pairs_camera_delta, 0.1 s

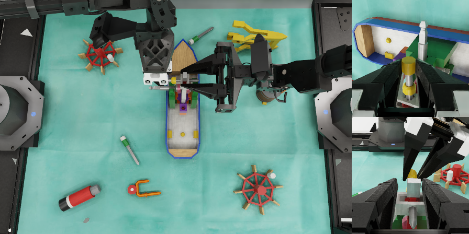R 29 -87 546, -100 -1 1, 1 -98 19, 23. L -38 -90 567, -1 56 83, 0 -83 56, 13. Camera 687, -1 -19 -98

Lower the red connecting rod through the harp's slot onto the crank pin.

R: position x=+17 y=+1 z=+3 rotation rx=-0.1 ry=+0.3 rz=-0.1 | L: position x=+10 y=+2 z=-2 rotation rx=-0.2 ry=+0.1 rz=+0.3 grip=-13
